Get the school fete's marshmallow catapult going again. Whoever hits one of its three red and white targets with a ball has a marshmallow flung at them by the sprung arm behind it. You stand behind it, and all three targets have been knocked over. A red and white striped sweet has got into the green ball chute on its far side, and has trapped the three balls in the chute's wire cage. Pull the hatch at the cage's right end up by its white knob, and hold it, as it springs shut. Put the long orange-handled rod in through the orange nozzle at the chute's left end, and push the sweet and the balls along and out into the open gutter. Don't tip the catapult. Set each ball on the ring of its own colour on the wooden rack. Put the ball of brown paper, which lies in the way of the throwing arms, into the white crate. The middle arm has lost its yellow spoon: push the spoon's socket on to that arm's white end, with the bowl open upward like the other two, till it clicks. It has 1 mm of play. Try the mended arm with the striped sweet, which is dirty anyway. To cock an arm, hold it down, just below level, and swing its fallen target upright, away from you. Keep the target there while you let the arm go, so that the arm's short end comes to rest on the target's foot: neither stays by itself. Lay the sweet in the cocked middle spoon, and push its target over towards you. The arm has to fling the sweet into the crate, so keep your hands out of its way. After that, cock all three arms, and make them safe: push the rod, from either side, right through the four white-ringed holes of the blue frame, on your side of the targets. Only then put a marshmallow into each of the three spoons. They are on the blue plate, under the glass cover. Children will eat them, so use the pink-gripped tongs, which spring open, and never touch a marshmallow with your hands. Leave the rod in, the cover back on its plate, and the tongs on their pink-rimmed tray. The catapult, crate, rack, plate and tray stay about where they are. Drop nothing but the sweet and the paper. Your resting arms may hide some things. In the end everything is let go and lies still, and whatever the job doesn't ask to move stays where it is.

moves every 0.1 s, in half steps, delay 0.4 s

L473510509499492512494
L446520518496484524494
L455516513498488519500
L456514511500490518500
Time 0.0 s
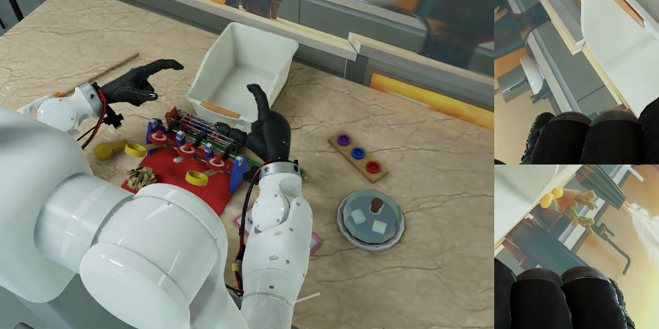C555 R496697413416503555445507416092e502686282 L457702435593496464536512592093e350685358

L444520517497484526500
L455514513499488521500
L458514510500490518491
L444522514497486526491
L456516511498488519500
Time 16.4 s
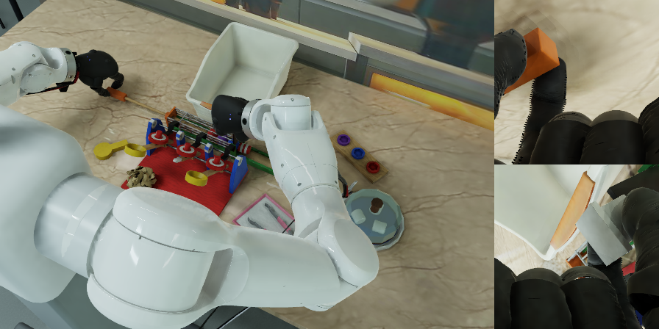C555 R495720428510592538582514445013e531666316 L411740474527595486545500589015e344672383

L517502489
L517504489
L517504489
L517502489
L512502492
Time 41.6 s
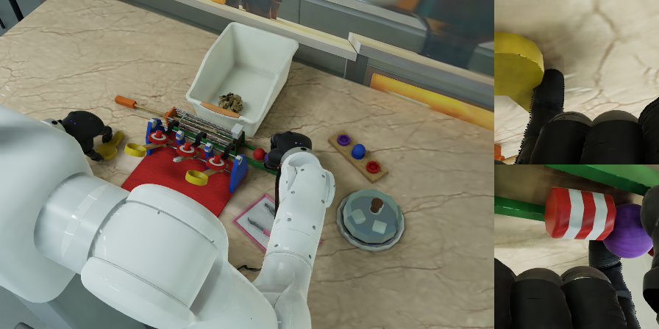C555 R515741418443579524452493412027e509685300 L409743428533594497511500599040e326668353

R569480517498510487500 L503462505
R575490516496512487500 L502484504
R576492518496512487500 L501494502
R571494518496512487500 L502494504
R571498518494512487500 L502494504
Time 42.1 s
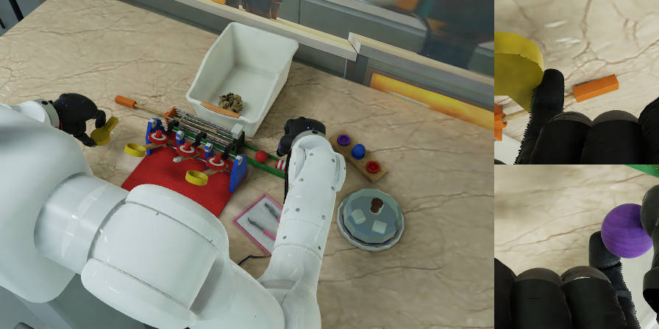C555 R525732420450583525447494415027e512684302 L409728428533594497511500599040e321662355

R564498517495510489500 L502494504
R542496513498506492500 L502496504
R532496511499506494500
R534498510497506495500
R534496510497506495500
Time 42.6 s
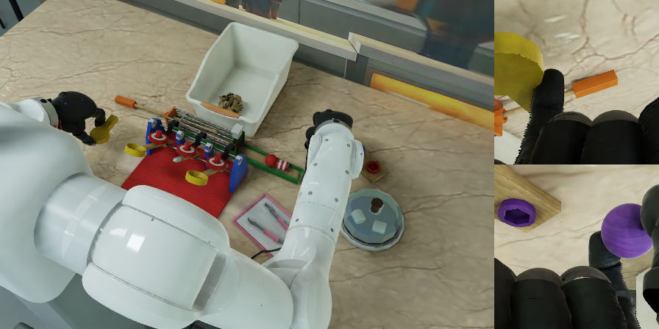C555 R543731424462589526439497421027e516681308 L409727428533594497511500599040e321662355

R527496509500504496500
R520498508500504496500
R518498505
R516498505
R515498504499502498500
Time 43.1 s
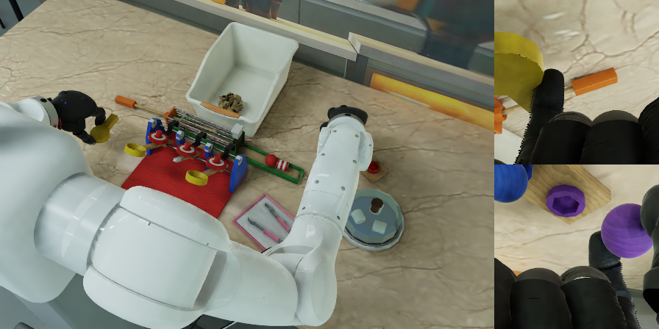C555 R552731427469591526435499424027e518679313 L409727428533594497511499599040e321662355

R515498504498504496500
R513498505
R508498503
R503498501
hold
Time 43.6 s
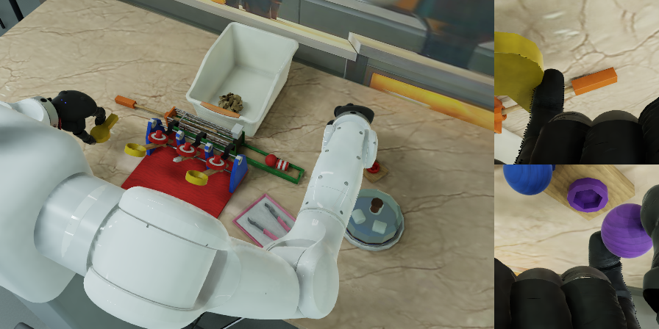C555 R556731428471592526433500426027e519677315 L409727428533594497511499599040e321662355

hold
R519510520
R537524538
R530532534
R519534524
R507530510
